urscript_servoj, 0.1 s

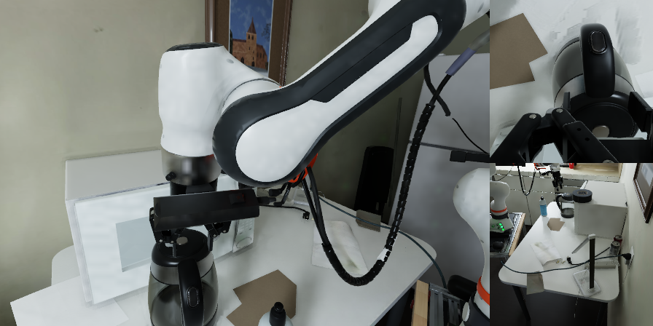R joints 77 9 -44 -123 -8 133 72, 492 298 261, 17 -9 -98, 55 83 2, 62. Camera 191 545 551, 58 -76 -30, -79 -61 4
servoj([1.3514, 0.1484, -0.7597, -2.1439, -0.1401, 2.3287, 1.2639])
rq_move(76)

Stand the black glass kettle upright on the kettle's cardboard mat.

servoj([1.3403, 0.1796, -0.7444, -2.1112, -0.0959, 2.3086, 1.1756])
rq_move(77)
